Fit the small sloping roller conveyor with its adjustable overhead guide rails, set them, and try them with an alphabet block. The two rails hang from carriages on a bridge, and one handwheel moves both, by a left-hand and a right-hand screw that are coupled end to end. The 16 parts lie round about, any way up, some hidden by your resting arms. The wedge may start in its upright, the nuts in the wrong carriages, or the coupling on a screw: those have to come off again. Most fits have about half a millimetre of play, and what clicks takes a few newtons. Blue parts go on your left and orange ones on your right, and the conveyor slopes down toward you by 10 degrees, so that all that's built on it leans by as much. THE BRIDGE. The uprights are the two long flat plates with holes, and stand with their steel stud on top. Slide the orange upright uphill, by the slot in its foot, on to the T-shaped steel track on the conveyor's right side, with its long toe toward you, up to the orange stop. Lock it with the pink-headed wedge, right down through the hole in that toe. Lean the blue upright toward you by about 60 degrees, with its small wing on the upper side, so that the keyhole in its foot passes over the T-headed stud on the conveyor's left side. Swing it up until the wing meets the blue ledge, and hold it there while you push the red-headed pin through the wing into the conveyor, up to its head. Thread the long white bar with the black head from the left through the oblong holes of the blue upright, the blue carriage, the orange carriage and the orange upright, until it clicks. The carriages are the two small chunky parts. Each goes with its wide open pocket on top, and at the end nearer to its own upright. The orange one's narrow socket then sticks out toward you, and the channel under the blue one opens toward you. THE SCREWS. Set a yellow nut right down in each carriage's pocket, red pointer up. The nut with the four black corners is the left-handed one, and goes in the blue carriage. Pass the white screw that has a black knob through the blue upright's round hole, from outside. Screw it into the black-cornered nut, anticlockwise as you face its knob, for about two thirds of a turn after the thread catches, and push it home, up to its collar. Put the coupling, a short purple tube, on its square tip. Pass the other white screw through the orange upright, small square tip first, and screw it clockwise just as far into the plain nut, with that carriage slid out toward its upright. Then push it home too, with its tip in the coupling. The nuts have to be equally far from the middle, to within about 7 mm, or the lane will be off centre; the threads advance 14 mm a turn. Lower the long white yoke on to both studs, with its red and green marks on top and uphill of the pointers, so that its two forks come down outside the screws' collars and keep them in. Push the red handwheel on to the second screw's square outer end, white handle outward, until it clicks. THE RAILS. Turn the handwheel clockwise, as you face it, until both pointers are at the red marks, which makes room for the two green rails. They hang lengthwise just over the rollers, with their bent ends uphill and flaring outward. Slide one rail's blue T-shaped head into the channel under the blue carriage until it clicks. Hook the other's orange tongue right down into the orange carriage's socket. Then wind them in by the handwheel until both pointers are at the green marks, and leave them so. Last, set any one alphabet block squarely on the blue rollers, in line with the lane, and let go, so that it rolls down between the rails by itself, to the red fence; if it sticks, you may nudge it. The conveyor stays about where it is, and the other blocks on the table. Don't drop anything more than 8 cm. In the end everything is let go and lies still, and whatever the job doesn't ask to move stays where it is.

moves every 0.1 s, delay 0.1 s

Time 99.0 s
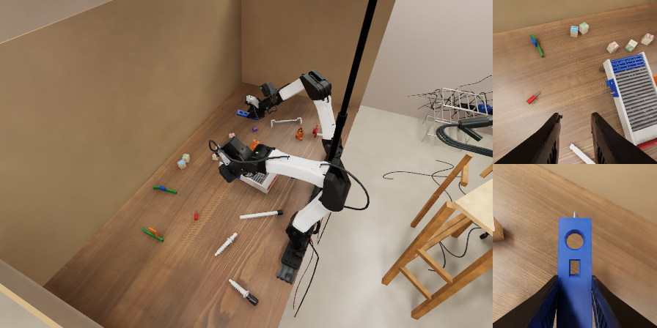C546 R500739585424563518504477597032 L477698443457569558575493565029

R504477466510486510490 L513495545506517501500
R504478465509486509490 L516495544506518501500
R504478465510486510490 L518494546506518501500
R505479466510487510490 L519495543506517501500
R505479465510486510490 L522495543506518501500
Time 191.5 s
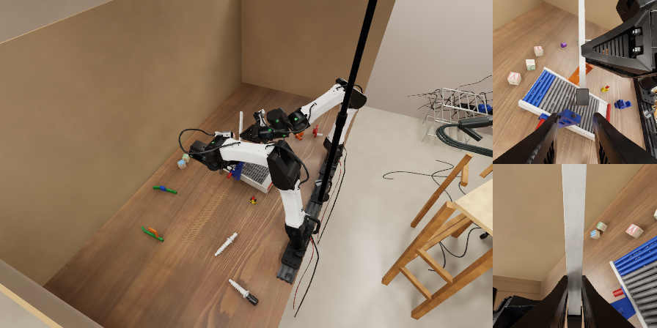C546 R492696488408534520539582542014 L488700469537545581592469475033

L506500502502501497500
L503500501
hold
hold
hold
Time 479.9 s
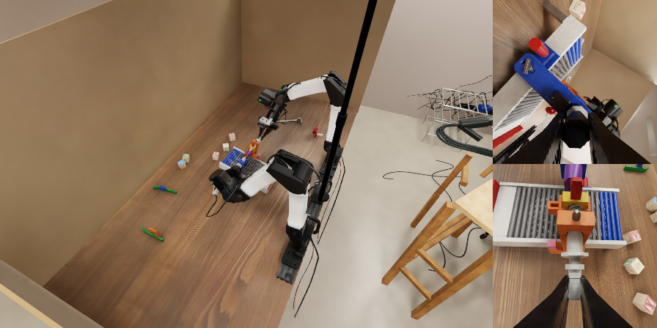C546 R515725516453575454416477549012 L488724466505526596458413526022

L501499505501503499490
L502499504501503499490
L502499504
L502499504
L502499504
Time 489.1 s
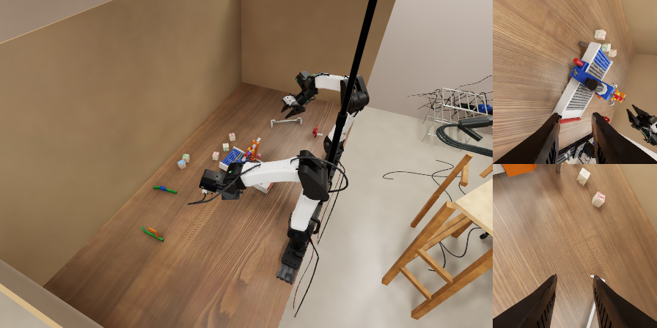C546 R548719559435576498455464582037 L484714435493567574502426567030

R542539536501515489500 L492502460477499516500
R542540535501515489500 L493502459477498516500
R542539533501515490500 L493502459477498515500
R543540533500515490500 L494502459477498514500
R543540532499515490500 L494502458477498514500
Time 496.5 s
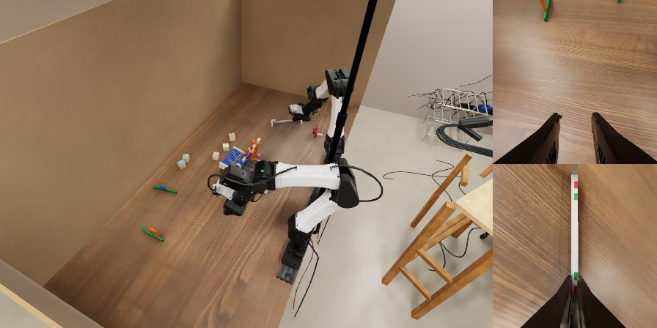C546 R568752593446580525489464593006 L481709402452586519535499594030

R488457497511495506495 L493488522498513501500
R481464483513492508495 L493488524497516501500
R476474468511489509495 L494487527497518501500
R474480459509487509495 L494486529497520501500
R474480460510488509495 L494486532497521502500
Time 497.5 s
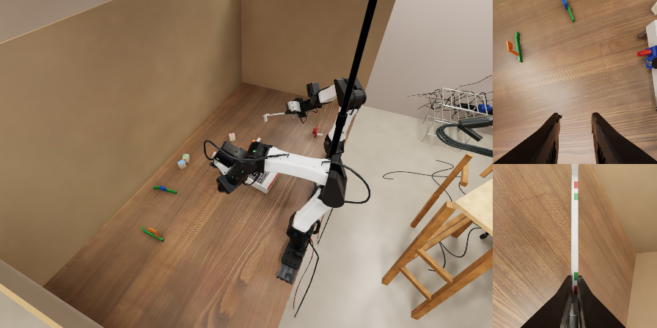C546 R551728577424556533481432571006 L476698421458585531569509572030

R480485464508491508495 L501488535498521502500
R482488466507492507495 L501489533498519502500
R482487466508492507495 L502489534498520502500
R481488465508492507495 L503489537497521503500
R484490469507493506495 L504491534498519502500
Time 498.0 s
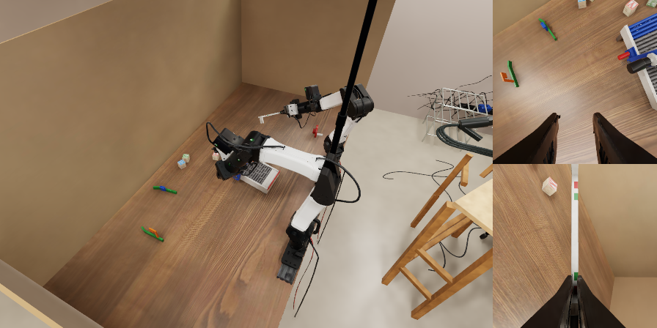C546 R542719565414541530481419556006 L476693433462585537583515553033

R484490470508493506495 L505491535497520502500
R483490469510494507495 L507490537497521503500
R487494474508496505495 L506491534498518503500
R488495476507497505495 L508492533498518503500
R486493476509497505495 L509492534497519502500
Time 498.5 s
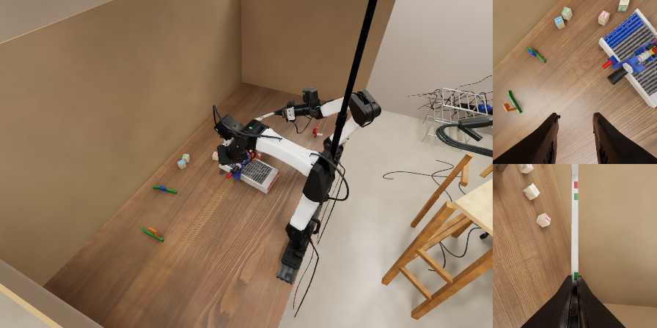C546 R532710552406525522484409538006 L478688446466584542593521531033

R488494477508497505495 L509493533497518502500
R487494477509497505495 L510493535498519503500
R484495475511496505495 L513493537498521503500
R487498479509497504495 L512494533498519503500
R487501480509497503495 L515495534498519503500
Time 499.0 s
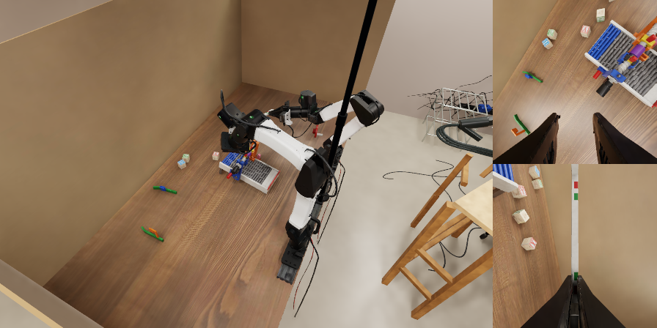C546 R524703540401511511491403521006 L482684458471584547596528509033

R484501478510496504495 L517495536498520503500
R486501480509497503495 L516496534498518502500
R486498482510498504495 L517495532499518502500
R485490483512498507495 L518494532499517502500
R485489485511498507495 L518494530500516502500
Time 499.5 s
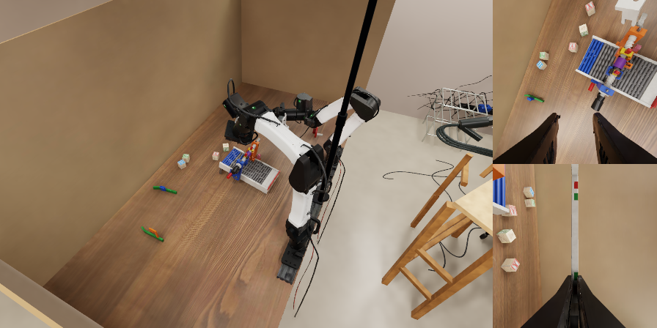C546 R516698530400501500499400507006 L487681469476583550594533490033

R483487483511498507495 L512506527500512501500
R480481480513497509495 L506518524499509500500
R481480483513498509495 L503523522499507499500
R481481482513498509495 L505525515497505497500
R479481479514497510495 L505521510496504496500
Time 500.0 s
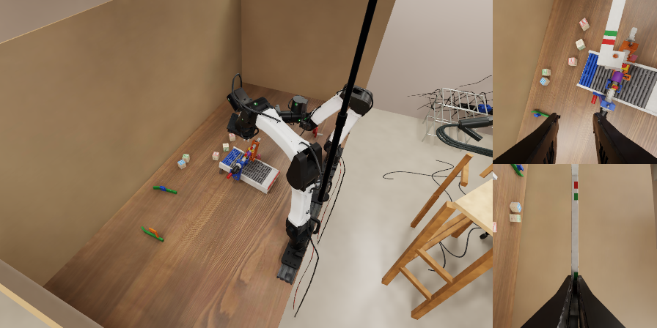C546 R508692518401491486510401491006 L488682476477581553591537483033

R481482481513497510495 L506515508497504496500
R482484483512498509495 L505513507498503497500
R484486483511498509495 L505512507498503497500
R485486483510497509495 L506512507498503497500
R488488487508498507495 L505511506498503497500
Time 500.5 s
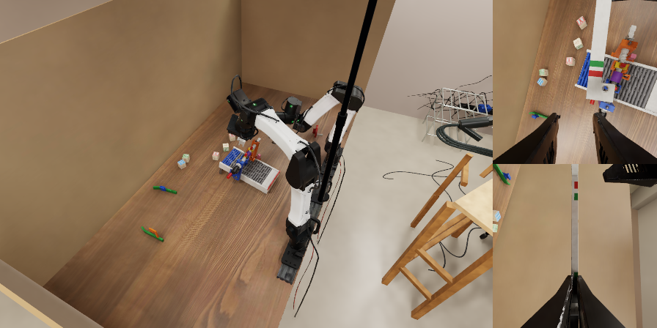C546 R501688509404484475521404480006 L489683477478582553591536481033

R492491491506499505495 L504509504499502497500
R493492492505500505495 L502505501
R494493492504500504495 L502502500
R494495492503499504495
R494494493502500504495
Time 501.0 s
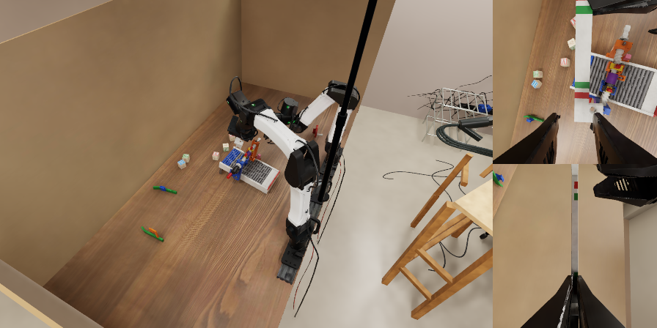C546 R498686504406482470526407475006 L490685478482583552592533479033

R494496494502500503495
R494495494502500503495
R495494495502500503495
R497495497501501503495
R498495499501501503495
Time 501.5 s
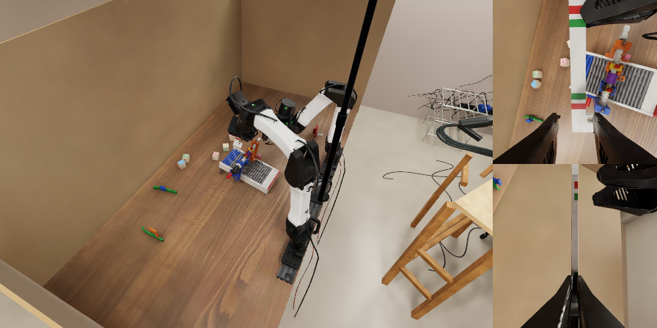C546 R496686502407481468528407474006 L490686478482583552592533479033

R499496500
R499496500
R499495501500502502495
R499495501500502502495
R500496501
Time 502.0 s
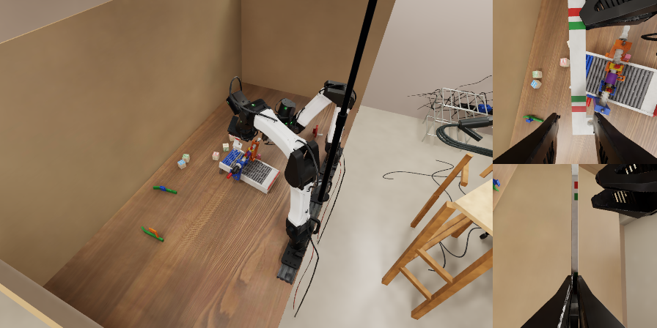C546 R496686501408481467529408474006 L490686478482583552592533479033

R500497501
R499498502
R499498503
R500499503
R500499502
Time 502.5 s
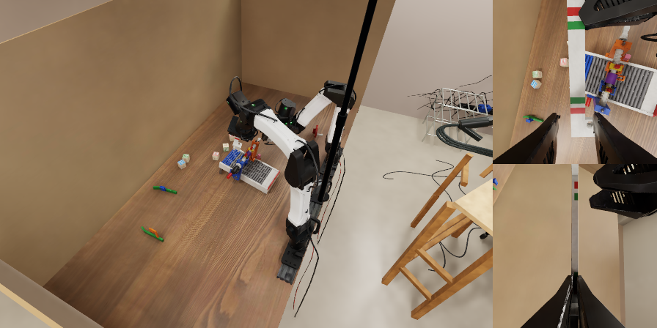C546 R496685501408480468529408474006 L490686478482583552592533479033

hold
hold
hold
hold
L497505503500499500500
L495510506499498500500
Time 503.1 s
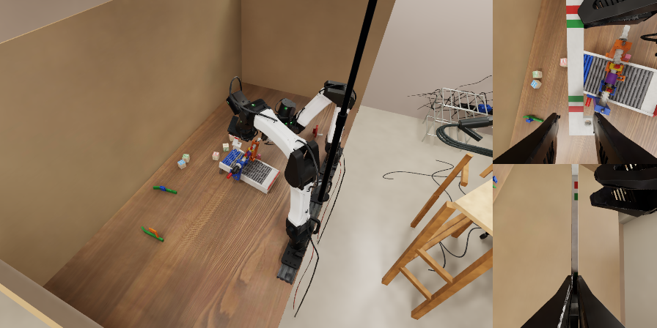C546 R496685502407480468529408474006 L489686478481583553592534479033

L495514506
L496515505498497499500
L496516505498497499500
L496516505497497499500
L496515505497498499500
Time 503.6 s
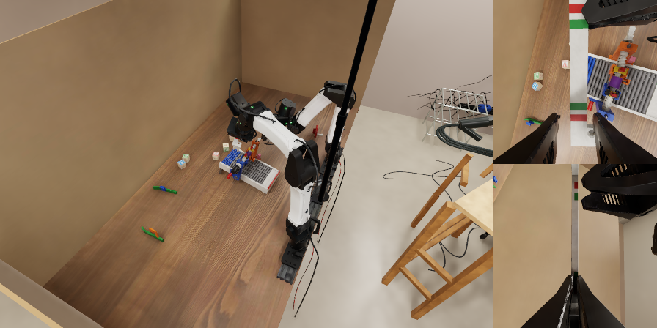C546 R496685502407480468529408474006 L488688480481582554592535480033

L496515505497498499500
L496514505497498500500
L498511504498499500500
L500509503498500499500
L500507502
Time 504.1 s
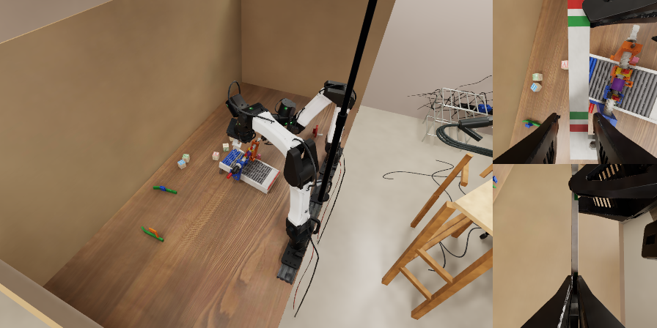C546 R496685502407480468529408474006 L488691481481582553592535480033

L500506502
L500506502
L500506502
L500506502
L500505502498500499491
L500502501499500500491
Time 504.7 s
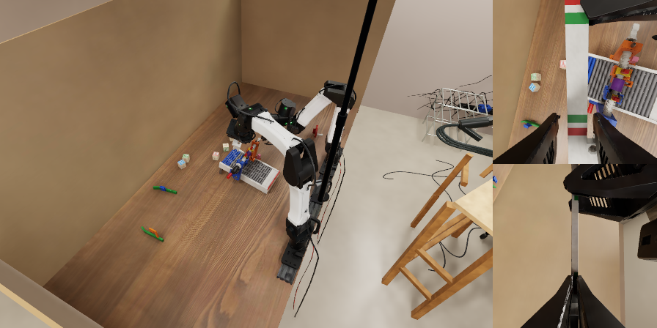C546 R496685502407480468529408474006 L488693482482584552592533479027

L499499500500499500495
L499497500
L498497499
L498497499
L499497500500500501475
L499498500500500501475
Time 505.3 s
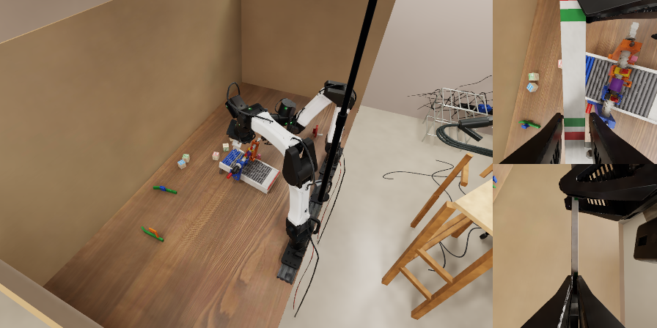C546 R496685502407480468529408474006 L488693482482584551592533479018

L499498500501500500483
L499498500501500501483
L500498500500500500483
hold
L499498500
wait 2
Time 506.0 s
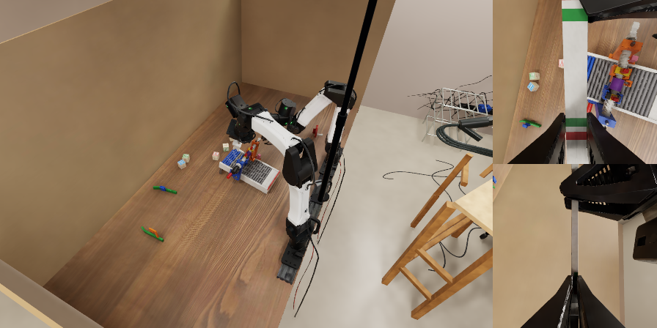C546 R496685502408479468530408474006 L488693482482584551592533479018

hold
hold
R501501502500501500516
R503500503500501500516
R516504508499501499512
R529509512
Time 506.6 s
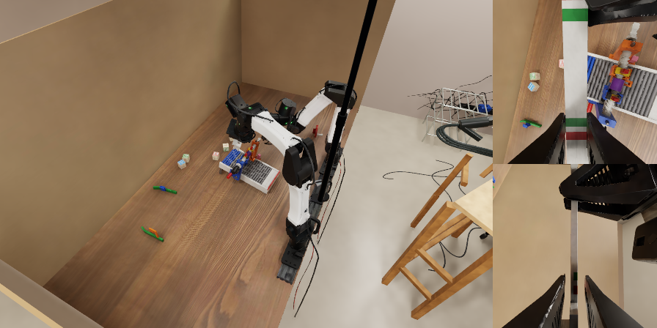C546 R497684502408478468531409473021 L488692482482584552592533479018

R528513510498500497500
R524521504493497490500
R523527499488495483500
R522530497485494479500
R519527494484493479500
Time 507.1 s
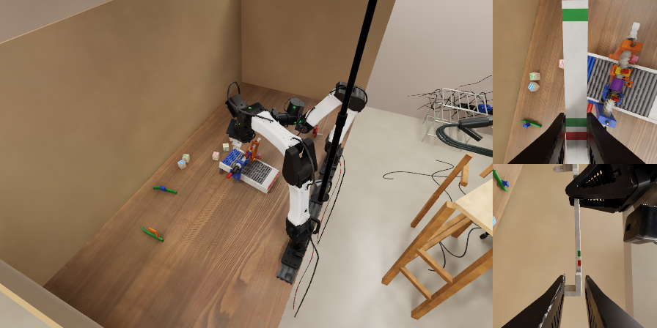C546 R507689505405487471519404481021 L488692482482584552592533479018

R515525492484493479500
R514524491484493479500
R513519491484493481500
R513514491485493482500
R512513491484494482500 L503500501498504501490
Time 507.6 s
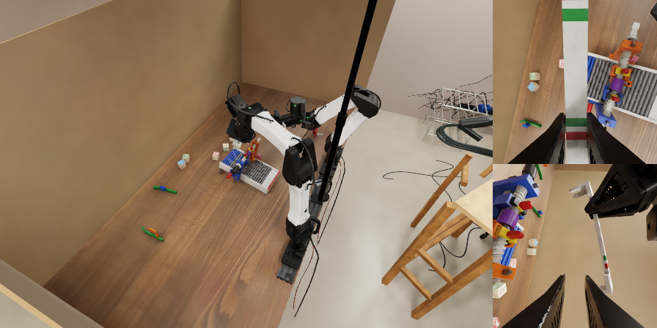C546 R514700503407512466486401503021 L488692482482584551592533479018

R512509491484494483500 L505499502495509501490
R513508491484494483500 L506507501491514500490
R514509490484494482500 L507514502488518499490
R514509487484493483500 L509520501487518497490
R513508486485492484500 L509521501488517497490
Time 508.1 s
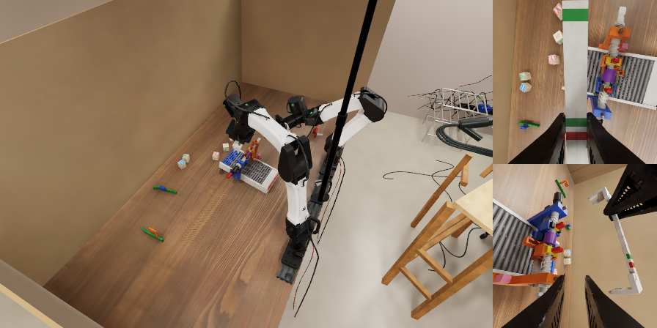C546 R520707499414530458459411520021 L490699480493592538589524460018

R512512487484492482500 L509515502492514497490
R511512488485493482500 L508510502495511497490
R507508491488494488500 L507504504498507498490
R505505494490495490500 L507507503498505498490
R505505496490496491500 L507510503498504498490
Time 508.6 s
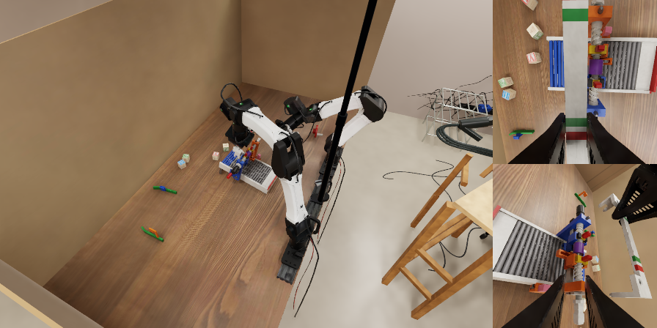C546 R524713496424540449441425529021 L491703480498595531585518450018

R504503496491497493500 L507510502498504498490
R502500497493497496500 L506512502499503498490
R501498497494497497500 L505514501499502498490
R500498497495497498500 L506516500499502497490
R501498497496498498500 L506516499498501497490
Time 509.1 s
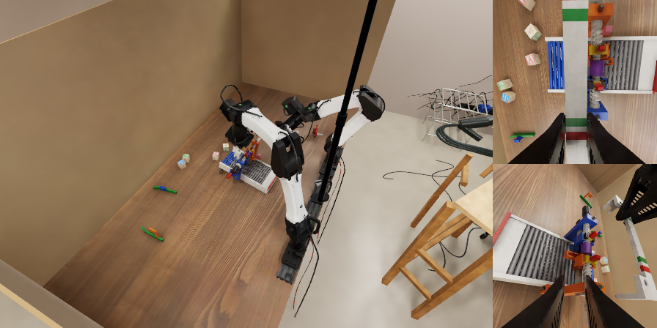C546 R524713496426541447438428531021 L491705481499595531584517449018

R501499498496498498500 L505515499499501497490
R500498498497498499500 L505514500
L505512499499501497490
L505509499
L505508499
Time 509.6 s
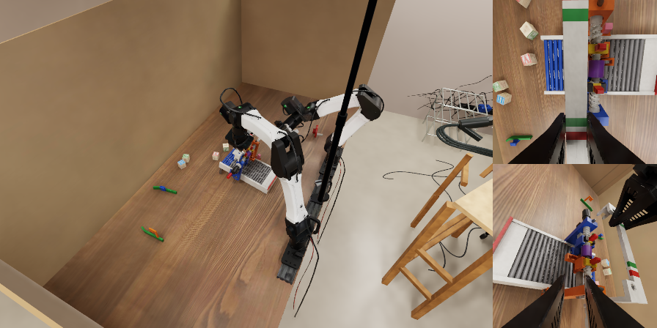C546 R524713495427541444436430532021 L491708481499595530584517449018

L505508499
L505508498
L504506499
L503502500
hold
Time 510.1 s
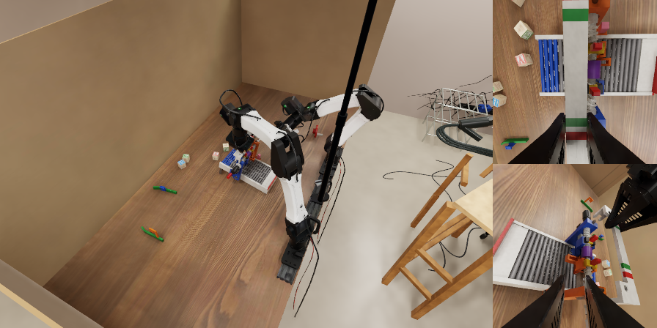C546 R524713495428540444436430532021 L492710481502596530584515448018

hold
hold
L502502499
L503504499500499500490
L504505498
L504503498501498501490
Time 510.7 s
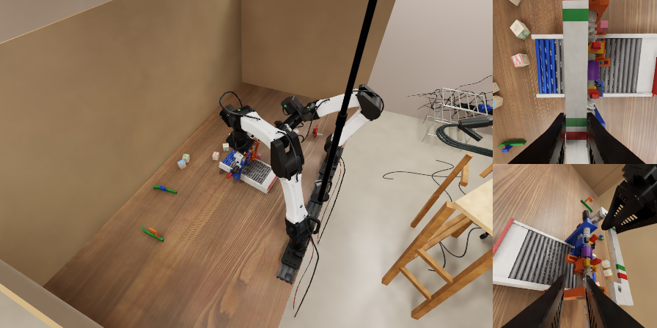C546 R524713495428540444436430532021 L492714480503596528584513448018

L504498498
L504492498
L503487499502498502490
L503487499502499502490
L502487499502499502490
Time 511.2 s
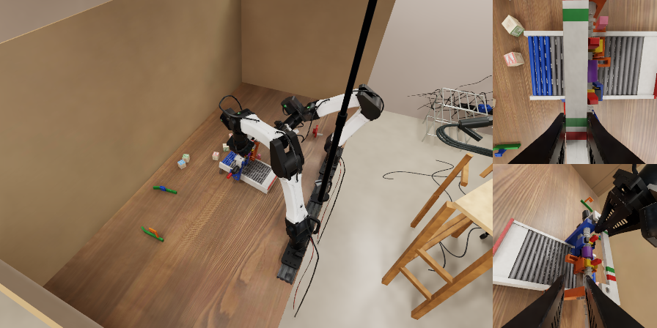C546 R524713495428540444436430532021 L493716480503596528585512449018

L502488499502499502490
L501492499
L500496499
hold
L499501499
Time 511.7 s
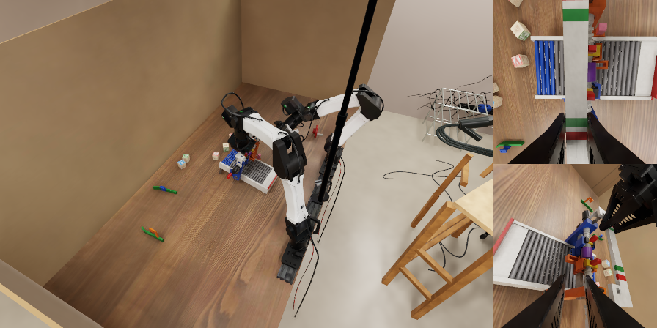C546 R524713495428540444436430532021 L494712480502595530585515449018

L498501499
L498501499
hold
L497501499
L496501499
L496501499
L496501499
L497501499
L497501499
L497501499
L498501500
L498501500
L498501500
L498501500
hold
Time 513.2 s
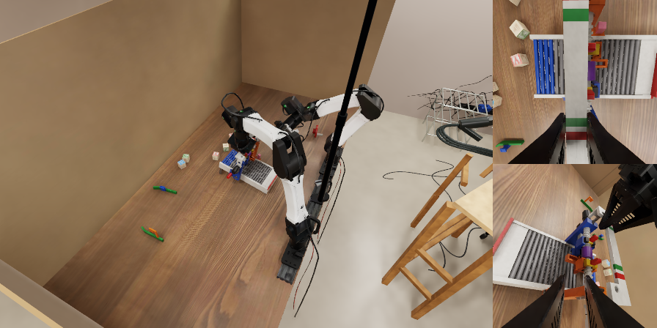C546 R524713495427541444436430532021 L493712480501595530585515449018

hold
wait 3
L500502501500499500490
L499504501500498500490
L499506501
L499508500499497499490
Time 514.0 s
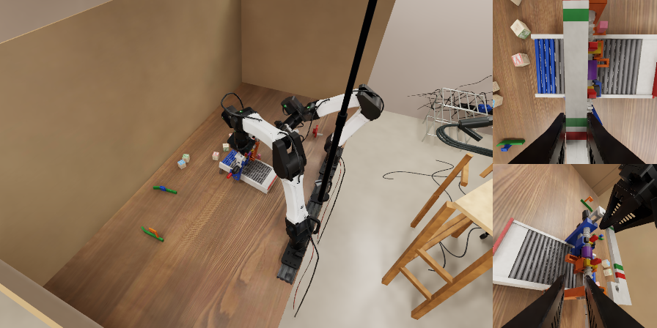C546 R524713495427541444436430532021 L493712480501595531585516449018

L500512499498497498490
L500515498497498498490
L500516498497498498490
L500518498497498498490
L500520498497498498490
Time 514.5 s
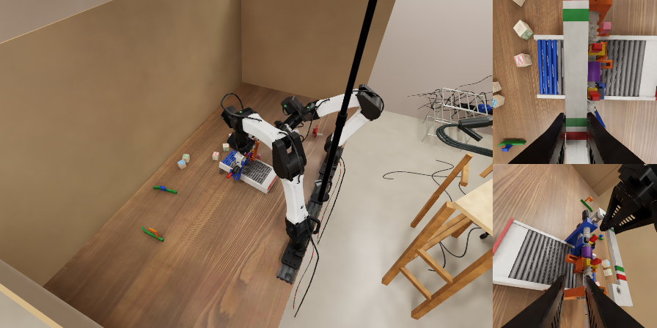C546 R524713495427541444436430532021 L492713481500595532585517450018

L500520497496499498490
L500520497496499498490
L500520498497499498490
L500521498497499498490
L500522495495499498490
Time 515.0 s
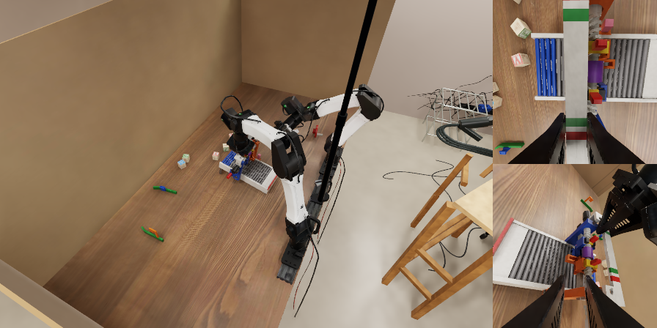C546 R524713495427541444436430532021 L492716481501595531585516450018

L498522493494498498490
L497521493494498499490
L497521492493498499490
L497521492493498500490
L497520492493498500490
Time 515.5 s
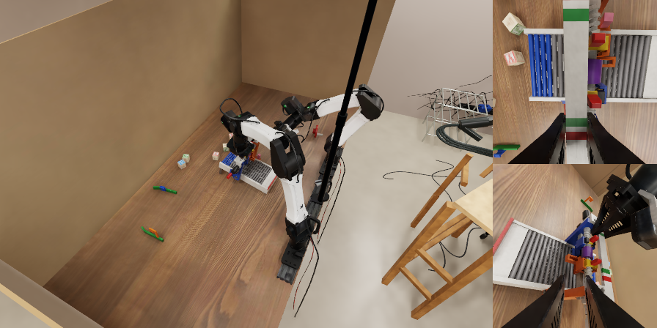C546 R524713495427541444436430532021 L492718481501596529585514450018

L498520492494498499490
L498520492494498499490
L498520492494498499490
L498520492493498499490
L498520492493498499490
L498519492493498499490
L498519492494498499490
L498519492494498499490
R500502510501503499500 L499508496497499500516
R499504520503506498500 L501497500500500500516
R500506532503510497511 L501485498501500500513
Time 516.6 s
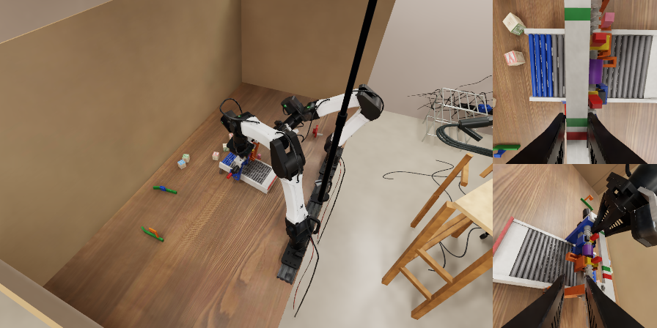C546 R524714499426543448436432535024 L492719480501596529585514450032

R501507538504512496511 L501472496
R502508537504512495506 L499464497504500501500
R504508537503512495510 L492464494506494502500
R507508539502512495509 L490469487505489501500
R508508539502512494500 L490468484506485501500
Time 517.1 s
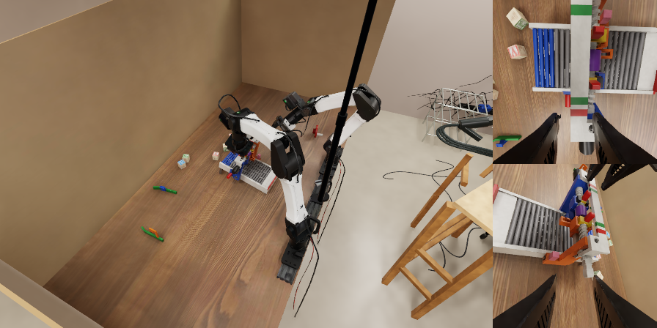C546 R527718516422551463437438547041 L489713475501596526589511456032

R510507538501512494509 L489464481507483501500
R513507538501512494509 L490463477507481501500
R514507536500512495505 L490467475506481501500
R516507535500511495510 L491470474506481501500
R519508535499512494509 L494474472505480500500
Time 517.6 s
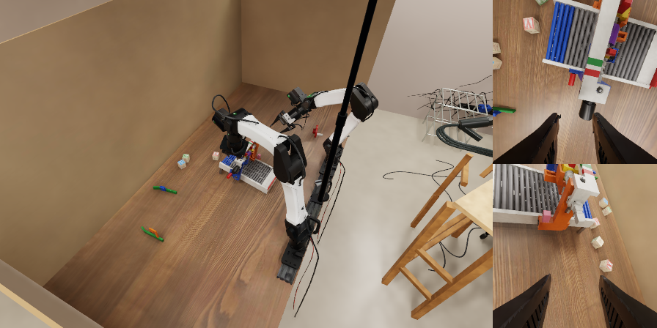C546 R532721530422557476441445559054 L484706467495595530596512476032

R519507533500511495500 L496479471504481499500
R522507532499511495510 L497482470504481498500
R525508531498512495510 L497483470504481499500
R524508529498511495505 L498483472504481499500
R526508527498511495510 L499483472504481500500
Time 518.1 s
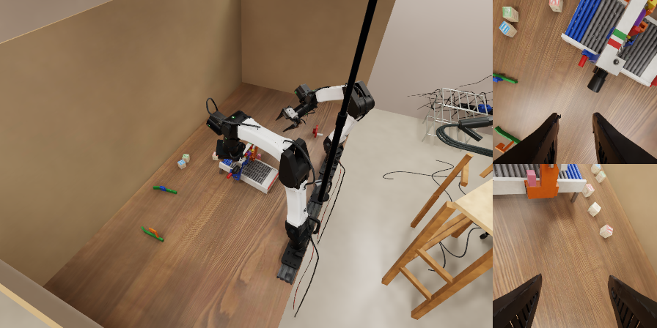C546 R543725544424563488450453573067 L479701455489594531599512500032

R528508526497511495510 L499484471505481500500
R527508524498511495505 L499486473505482500500
R529509522497511495510 L499486473505481501500
R533509521496512495510 L499488474506481501500
R531509519496511496500 L499488476506482501500
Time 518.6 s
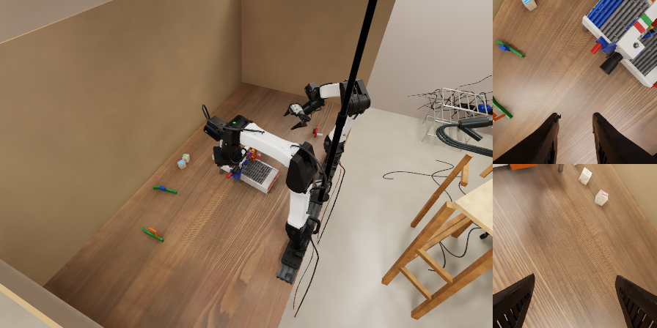C546 R557729556428569499464463586086 L476698443481593531596511527032

R532509517496511497500 L500490475506482501500
R535509515495511497500 L501492474505481501500
R533509513495510497500 L503493476505483501500
R533509511495510497500 L503494475505482501500
R536510508494511498500 L503496474506481502500
